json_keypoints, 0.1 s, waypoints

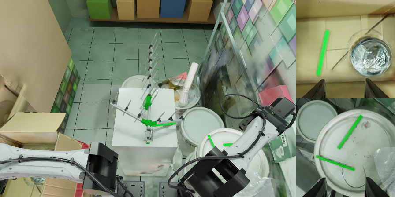R 210 -389 1163, 27 -32 -91, -77 -64 -1, 41. L -4 461 1248, 1 42 -91, 100 0 1, 41. Camera -85 24 1839, 54 0 -84, 3 -100 1
{"right": {"points": [177.9, -351.0, 1271.8, 233.6, -369.8, 1162.9, 187.0, -408.4, 1162.5]}, "left": {"points": [-4.7, 411.2, 1357.4, 26.6, 461.1, 1248.6, -34.3, 461.1, 1248.1]}}

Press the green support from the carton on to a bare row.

{"right": {"points": [177.6, -350.9, 1271.7, 233.5, -370.0, 1162.9, 187.1, -408.2, 1162.4]}, "left": {"points": [-25.0, 440.6, 1307.4, 5.3, 490.7, 1198.5, -54.6, 490.4, 1198.1]}}
